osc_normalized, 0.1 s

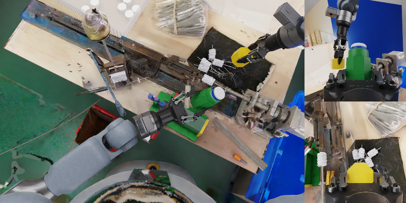R 541 -305 197, 8 40 -91, 84 -53 -16, 58. L 358 -163 230, 47 -87 -12, -88 -45 -15, 58. Camera 116 -6 1044, 27 2 -96, 7 -100 0

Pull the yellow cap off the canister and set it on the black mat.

[0.075, -0.025, -0.058, -0.019, 0.007, -0.029, 0.09, 0.000, 0.000, 0.000, 0.000, 0.000, 0.000, 0.08]
